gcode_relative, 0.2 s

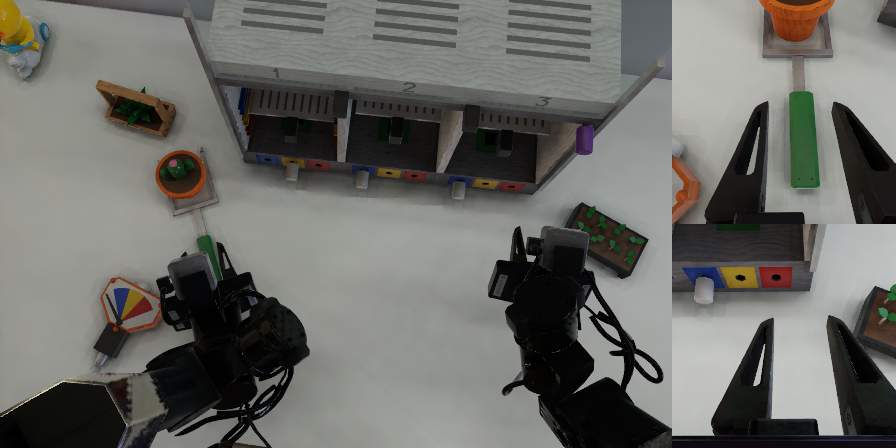R 370 -162 82, 87 3 -49, 4 -100 1, 33. L 289 234 41, 79 41 -45, 46 -89 0, 41. Camera 147 42 855, 25 4 -97, 16 -99 0

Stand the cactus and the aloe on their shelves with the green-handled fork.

T1 G91 G1 X-0.3 Y-0.6 Z0.9 A-0.2 B0.2 C0.0 S33.9
T2 G91 G1 X4.3 Y5.1 Z-12.0 A0.4 B0.8 C0.4 S41.6
